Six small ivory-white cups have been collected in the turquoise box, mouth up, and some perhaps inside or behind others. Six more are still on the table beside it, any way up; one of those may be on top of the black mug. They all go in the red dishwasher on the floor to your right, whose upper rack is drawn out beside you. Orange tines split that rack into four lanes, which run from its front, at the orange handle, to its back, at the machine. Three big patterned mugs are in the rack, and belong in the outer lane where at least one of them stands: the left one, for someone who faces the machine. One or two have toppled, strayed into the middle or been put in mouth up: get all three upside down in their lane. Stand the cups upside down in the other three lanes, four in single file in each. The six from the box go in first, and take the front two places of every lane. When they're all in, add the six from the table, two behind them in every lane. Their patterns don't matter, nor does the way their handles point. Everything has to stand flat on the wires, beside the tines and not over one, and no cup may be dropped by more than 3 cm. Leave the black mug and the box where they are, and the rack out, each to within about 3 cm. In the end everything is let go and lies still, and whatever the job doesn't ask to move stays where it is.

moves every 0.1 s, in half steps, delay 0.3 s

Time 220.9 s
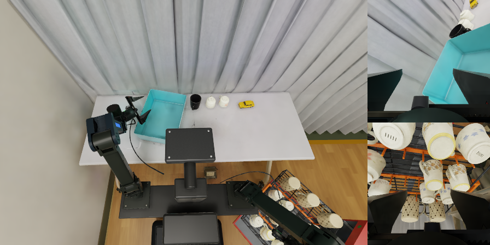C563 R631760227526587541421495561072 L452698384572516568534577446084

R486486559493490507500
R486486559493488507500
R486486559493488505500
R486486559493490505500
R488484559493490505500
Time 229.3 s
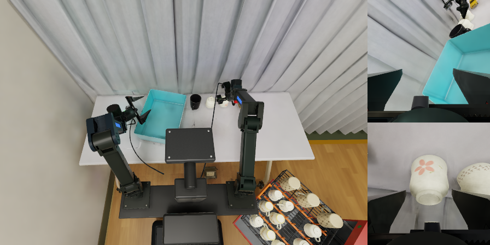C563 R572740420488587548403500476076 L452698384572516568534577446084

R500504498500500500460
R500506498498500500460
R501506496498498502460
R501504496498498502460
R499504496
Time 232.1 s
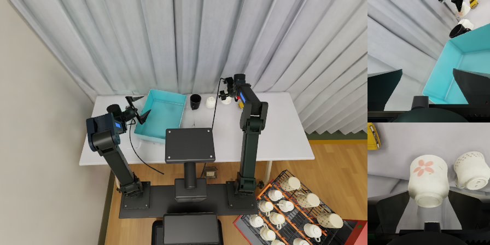C563 R576725415487588546403499475062 L452698384572516568534577446084

R531500434493492505490
R529502436495492505490
R527504435495492505490
R525504435495492505490
R524504437497492506490
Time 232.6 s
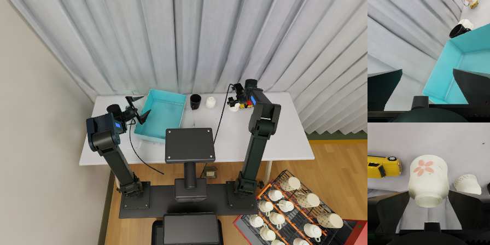C563 R585725400484590540404495473062 L452698384572516568534577446084

R523504435497492506490
R523504433499494506490
R521504433499494508490
R521504434499494508490
R519502432499494506490
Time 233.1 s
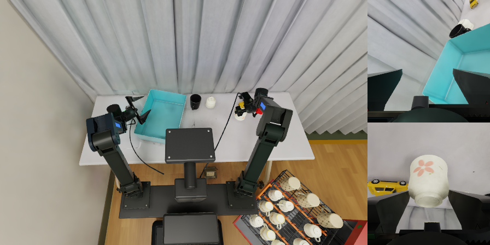C563 R594727382481591536405491471062 L452698384572516568534577446084

R519502432499496506490
R519502434501496506490
R519502432501496506490
R519502432501496504490
R519500434
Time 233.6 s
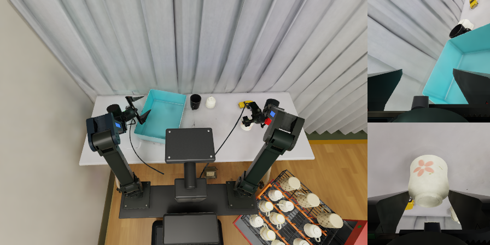C563 R601727365479592534405489471062 L452698384572516568534577446084

R519500434503498505490
R519502434503498505490
R519502434503500505490
R521502433
R519502434503500505490
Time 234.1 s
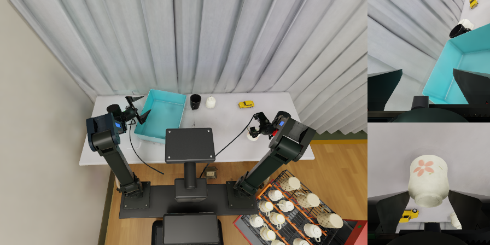C563 R608728350480591535404489473062 L452698384572516568534577446084

R517504434501500504490
R515504434501500504490
R515506434504502503490
R515506432504502503490
R515508434504502503490
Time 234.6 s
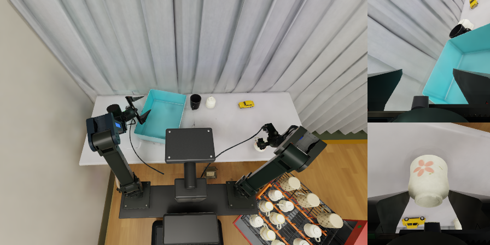C563 R617729332483592536403491478062 L452698384572516568534577446084

R514506441
R510510441501500504490
R510512437501502504490
R504514438501502506490
R504516438501502506490
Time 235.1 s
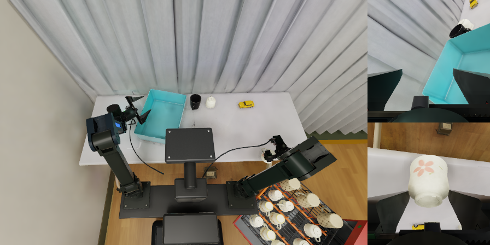C563 R624731316487592538402494483062 L452698384572516568534577446084

R505520434499504506490
R502520438499504506490
R502518438501502506490
R502520436501502506490
R505520434501502506490
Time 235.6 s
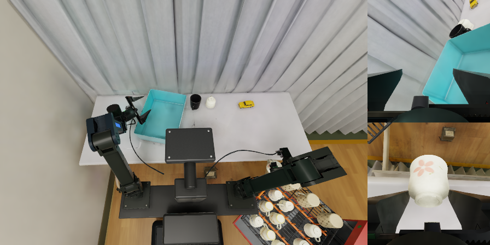C563 R629735300490592538401494489062 L452698384572516568534577446084

R506518436503502507490
R506518436503502507490
R506518438503502507490
R506518438505502507490
R508518438507502507490
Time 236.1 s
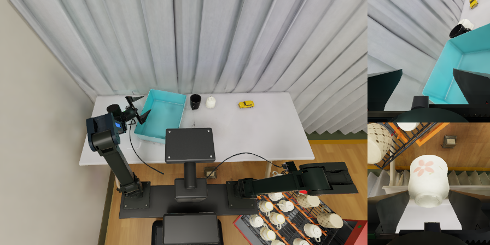C563 R634740285492592538400494494062 L452698384572516568534577446084

R506518440507502507490
R505518444507502505490
R507518444507502505490
R509516445509502506490
R507516444509502506490
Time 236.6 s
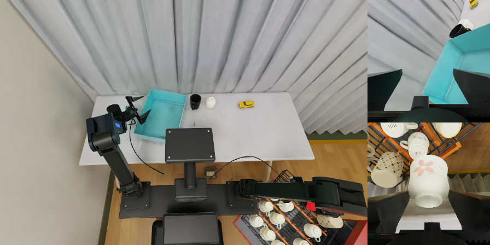C563 R640745268494592540400494499062 L452698384572516568534577446084

R505516446509502506490
R504516448511500506490
R504518448512500504490
R502520448512502504490
R502518450512502504490
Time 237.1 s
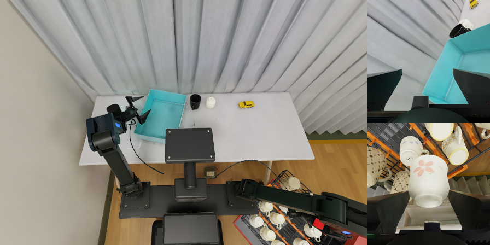C563 R647750251498591542400496503062 L452698384572516568534577446084

R500520451512502502490
R500524451512502502490
R497526455514502502490
R497532459514500502490
R494538463514500500490
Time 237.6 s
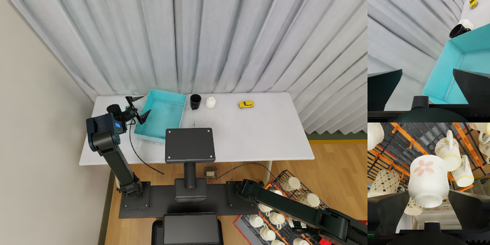C563 R652756234502590543400499507062 L452698384572516568534577446084

R492536472514502500490
R489544494514500502490
R490550515513500504490
R488550522513498504490
R491540521512500504490
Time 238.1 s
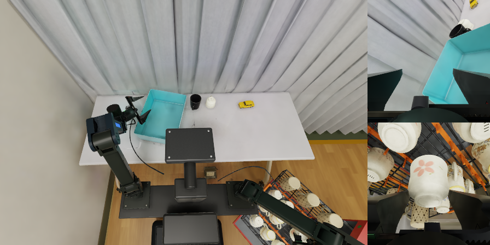C563 R654766220505590544400502509062 L452698384572516568534577446084

R493520517510500502490
R493516517510500502490
R491518517510500502490
R491520519510500502490
R489518520512500504490
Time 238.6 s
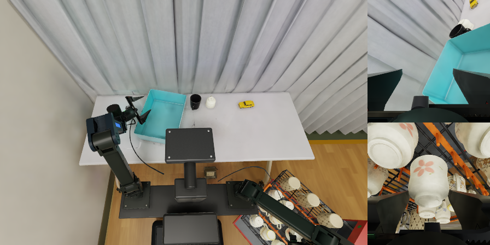C563 R654775221504589545400501508062 L452698384572516568534577446084

R491514519510500504490
R489514520510500504490
R489514520510500504490
R491512519512500504490
R491506519512500504490
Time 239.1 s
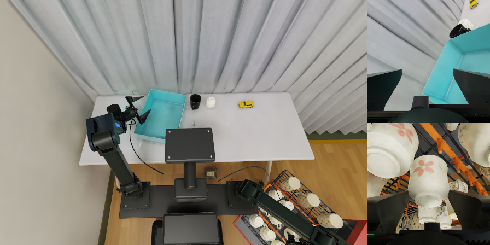C563 R653779221505589545400501508062 L452698384572516568534577446084

R487500520512500504490
R486498522512500504490
R486498522512500504490
R486498522512500504490
R486498524512500504490
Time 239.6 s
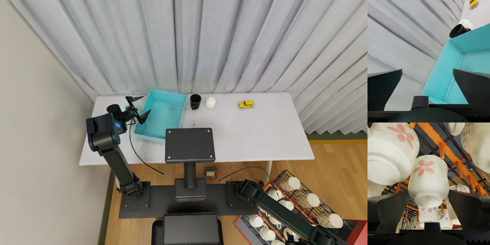C563 R654781221505589545400501508062 L452698384572516568534577446084

R487500518510500504490
R492500511506500503490
R497500506
hold
hold
hold
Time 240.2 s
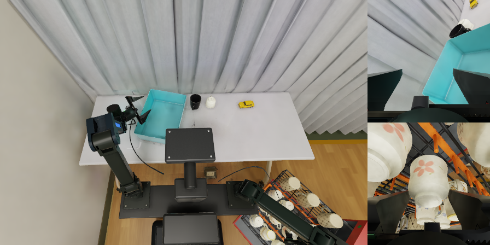C563 R652781223504587549400499508062 L452698384572516568534577446084

R500500500500500500514
R500500502500500500514
R500474500500500500512
R498448500
R500430498
R503430496
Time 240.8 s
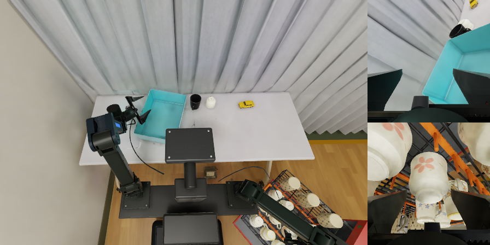C563 R652780224503586550400499508075 L452698384572516568534577446084

R489442520500496502500
R479452541499494504500
R475466557499492506500
R476476559497490504500
R475480557495490503500
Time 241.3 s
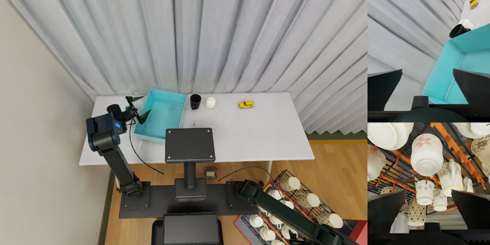C563 R649764229501586551400498506075 L452698384572516568534577446084

R473482556493492503500
R473484556493492503500
R471488554493492503500
R471488554494492501500
R471486554492492501500
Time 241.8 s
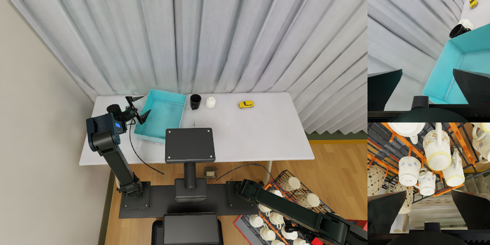C563 R643759244495586551400495498075 L452698384572516568534577446084

R473486554492492501500
R473486554494492501500
R471486556494492501500
R471484556494492501500
R475484557494494499500
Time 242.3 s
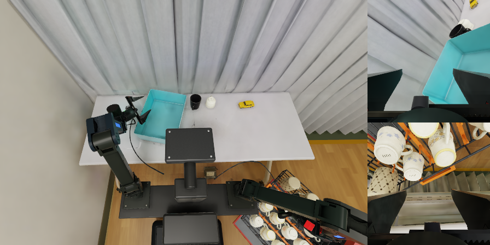C563 R635755260489586549401493491075 L452698384572516568534577446084

R476482559494496499500
R478482559494496499500
R478480561496496497500
R478480561496496497500
R478480561496496497500
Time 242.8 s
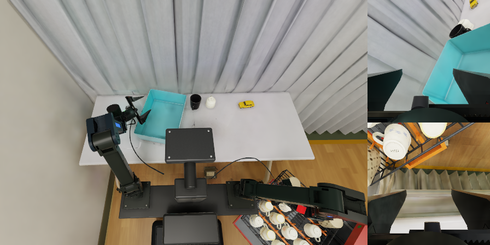C563 R626750277483587546402490483075 L452698384572516568534577446084

R480482564498496498500
R480482564498496498500
R480480564499496496500
R480480564499496496500
R479482566501496496500
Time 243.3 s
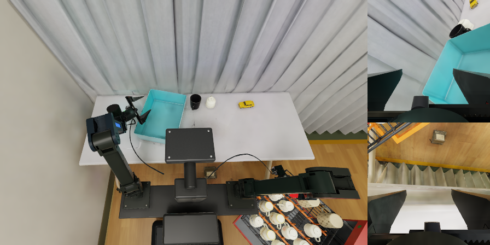C563 R619745291480588543403489477075 L452698384572516568534577446084

R479484566501496496500
R477484567500496498500
R477484567500496498500
R480486562
R480486562503498496505
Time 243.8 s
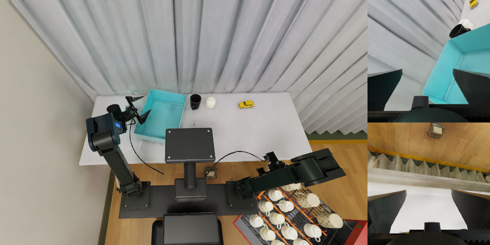C563 R612741307477588541405490470075 L452698384572516568534577446084

R477486565503496496505
R480488564503496496500
R481488566503496496500
R480488572503496494500
R478486573503496494500
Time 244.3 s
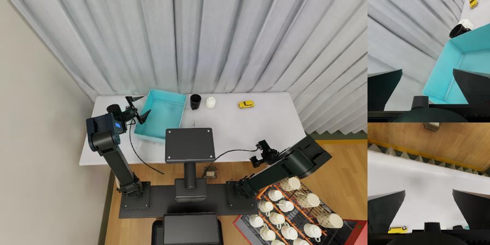C563 R603739321474588539407488464079 L452698384572516568534577446084

R478488571503498494500
R480488572503498494500
R478490571503498494500
R478492571503498494500
R476492571503498494500
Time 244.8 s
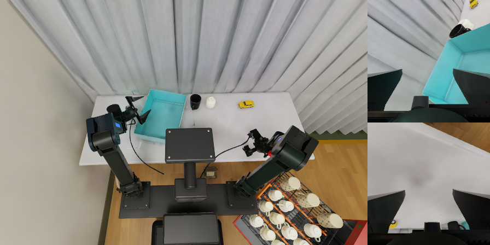C563 R594736338470588537410488458079 L452698384572516568534577446084

R476492571503498492500
R476490573503498492500
R476490573503498492500
R474490571505498493500
R473492569505498495500
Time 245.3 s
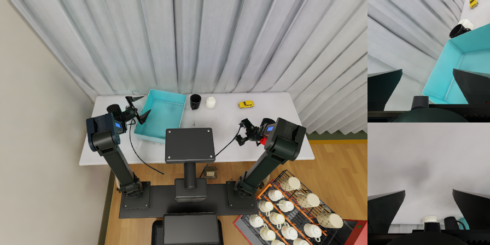C563 R586735352469588535413488453079 L452698384572516568534577446084

R472492572505498495500
R472490572505498493500
R472490572505498493500
R474490573505500493500
R474490573505500493500
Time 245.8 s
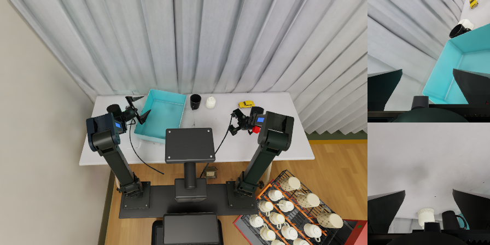C563 R576733367468588535415489448079 L452698384572516568534577446084

R472490572505500493500
R472490574505498495500
R474490575505498495500
R474490573507498493500
R472490572507500493500
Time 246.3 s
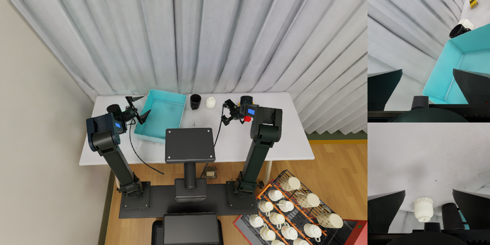C563 R567732383468588534417491445079 L452698384572516568534577446084

R472490574507500493500
R474490575507500493500
R474490573507500493500
R477492565507500495500
R486494548507500495500
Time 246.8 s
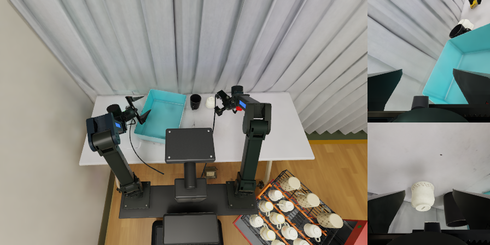C563 R558730398468588535419494441079 L452698384572516568534577446084

R491494541507500495500
R491494541507502495500
R490494539507502495500
R493496533507502495500
R497496528507502495500
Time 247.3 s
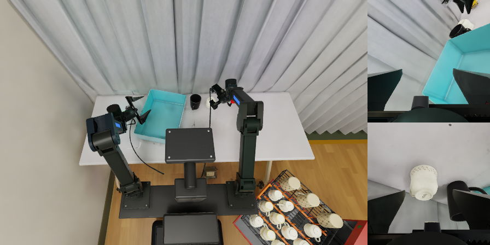C563 R552729409468588535421495439079 L452698384572516568534577446084

R499496528507502495500
R499494528507502495500
R497494528507502495500
R498496526507502495500
R500496522507502497500
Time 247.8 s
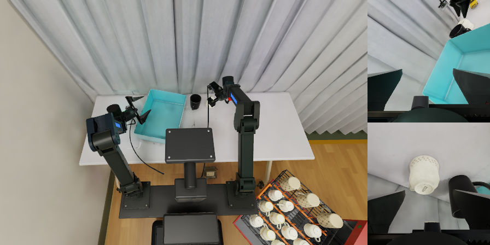C563 R550729412468588536421496438079 L452698384572516568534577446084

R505496519507504497500
R507496517507504497500
R508496515507504497500
R508496515507502497500
R508496515507502495500
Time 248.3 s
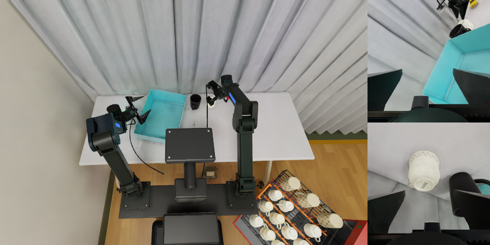C563 R549729414468588536421496438079 L452698384572516568534577446084

R506496513507502497500
R502496511
R501498504
hold
hold
hold
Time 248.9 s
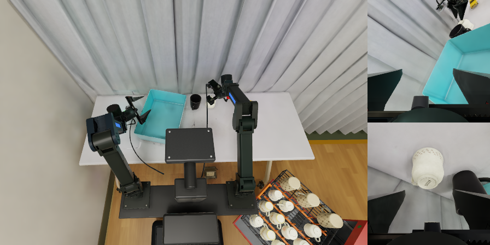C563 R549729416469587538421499439079 L452698384572516568534577446084

hold
R497524504
R492546509
R492554509
R491544509
R492526513
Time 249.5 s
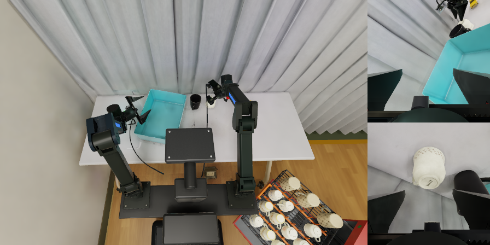C563 R549733416470587539421499439079 L452698384572516568534577446084

R494518511
R497510508
R497502504
R495498503502500500460
R497498504502500500460
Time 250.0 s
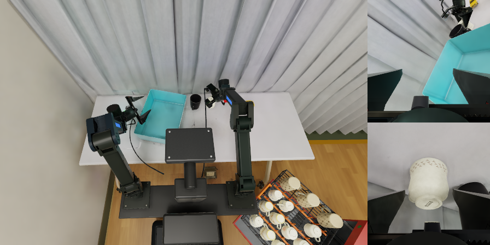C563 R548741417470587538421499439079 L452698384572516568534577446084

R498498502500500500460
R498498500500500500460
R498500500500500500460
R498500500500500500460
R498454500
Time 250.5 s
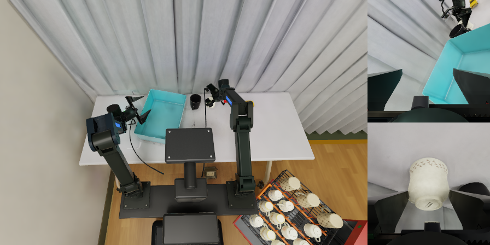C563 R548741418470587539420499439064 L452698384572516568534577446084

R498408500
R497418504
R499452508
R500494498
R501504494
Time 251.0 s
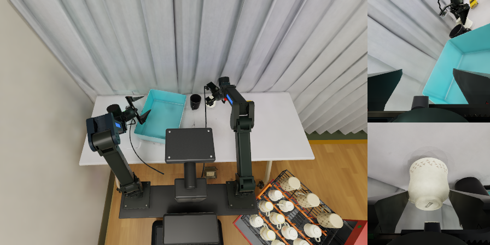C563 R548730418470587539420500440064 L452698384572516568534577446084

hold
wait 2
R510486489
R519472481498502502490
R536468467498506502490
R549472459497508504490
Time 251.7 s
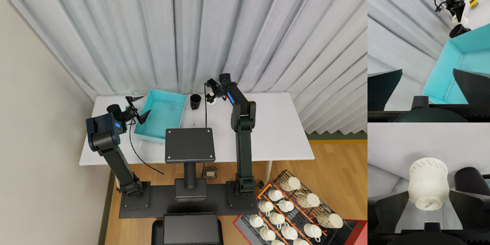C563 R548730417470588538420499440064 L452698384572516568534577446084

R554482454497510504490
R538488468499506504490
R534488467500506502490
R535490457499506504490
R541492450499508504490
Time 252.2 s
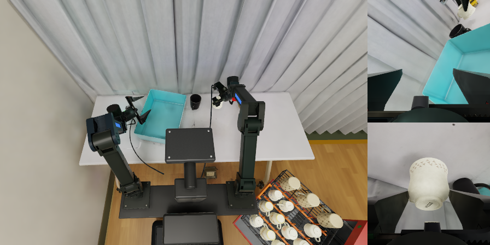C563 R560726405472590535416495447064 L452698384572516568534577446084

R546492451500510502490
R545494450500508502490
R541494448500508502490
R539496446501508504490
R539496446501508504490
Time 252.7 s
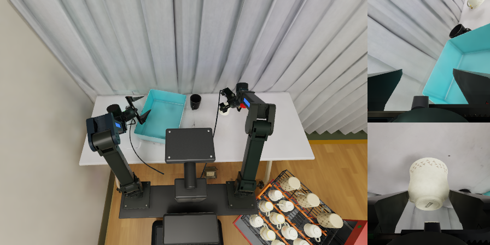C563 R569727393474591533412491454064 L452698384572516568534577446084

R537496447502508502490
R537496447502508502490
R537496445502510502490
R537496445502510502490
R538496443502510500490
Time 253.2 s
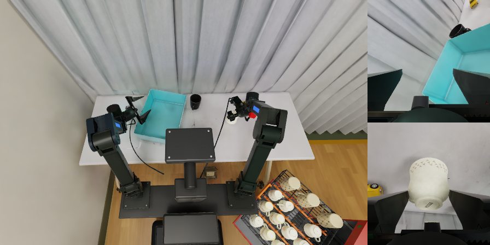C563 R580728376475591533408488463064 L452698384572516568534577446084

R540494444504510501490
R539494446504510501490
R539496448504510501490
R541496446504512501490
R539494446504512501490
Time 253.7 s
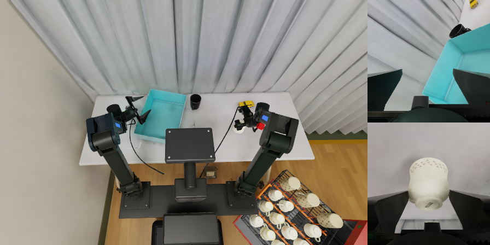C563 R589729362478591534405488473064 L452698384572516568534577446084

R541494446504512499490
R543494446504512499490
R543496446504512499490
R543496448504514499490
R543496448505514497490
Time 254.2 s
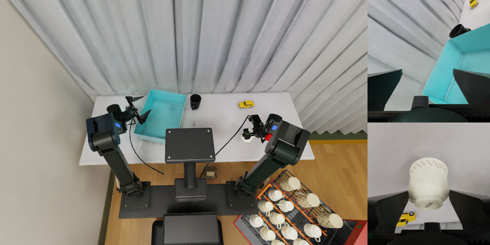C563 R601730346484592537402488486064 L452698384572516568534577446084

R545496449505514497490
R545498447505514497490
R545498447505514497490
R543498446503514496490
R541500446505514497490
